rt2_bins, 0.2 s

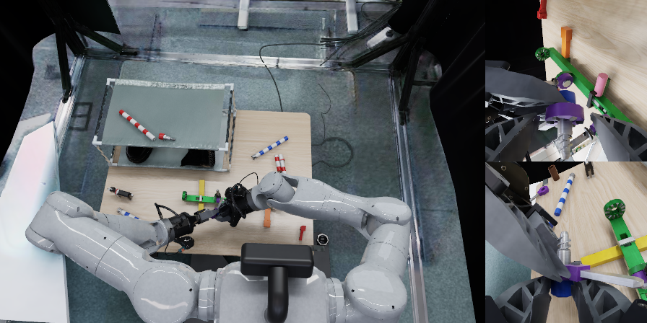R 269 149 118, -17 75 -64, 92 -12 -38, 21. L 273 174 124, 47 -75 -46, -3 51 -86, 48. Camera -23 53 1304, 38 2 -92, 5 -100 0

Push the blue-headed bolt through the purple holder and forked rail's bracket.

0 128 128 128 128 128 128 228 123 136 133 128 128 128 98
